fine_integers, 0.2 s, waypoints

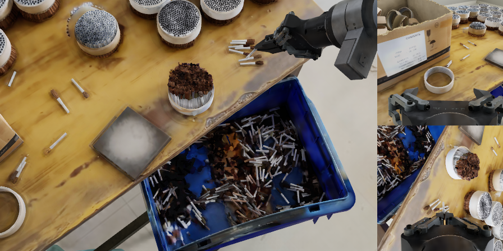R 518 -187 52, 39 48 -79, 51 60 62, 4. L 304 335 80, 79 -21 -57, -25 -97 0, 103. Camera 143 78 904, 31 -11 -95, -33 -95 0
51837,-18663,5151,9578,26121,9109,376,30376,33549,7989,26646,-3371,13840,10320

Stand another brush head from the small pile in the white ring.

51222,-16720,7580,7509,26435,7772,0,30376,33549,7989,26646,-3371,13840,10320
